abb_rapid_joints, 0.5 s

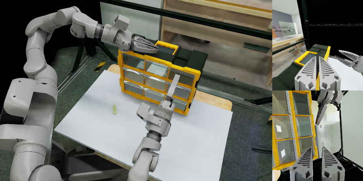R joints -35 -55 -47 -132 -21 -4 -4, 530 109 296, 51 80 30, -9 -30 95, 41. L joints 157 73 -129 -140 -137 43 37, 470 271 343, 92 -18 -33, -20 -98 -1, 9. Camera 283 -462 897, 9 66 -74, 99 -14 0
T_ROB_R: MoveAbsJ [-34.9,-55.2,-47.4,-132.1,-21.4,-4.3,-4.4], vmax, fine, tool0;
T_ROB_R: g_MoveTo 41.0;
T_ROB_L: MoveAbsJ [156.8,73.4,-129.0,-139.9,-136.9,43.1,37.4], vmax, fine, tool0;
T_ROB_L: g_MoveTo 8.8;

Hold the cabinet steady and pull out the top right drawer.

T_ROB_R: MoveAbsJ [-32.9,-53.4,-48.9,-129.2,-23.1,-1.9,-4.1], vmax, fine, tool0;
T_ROB_R: g_MoveTo 40.9;
T_ROB_L: MoveAbsJ [156.9,73.6,-128.8,-139.7,-136.6,42.9,37.3], vmax, fine, tool0;
T_ROB_L: g_MoveTo 10.1;
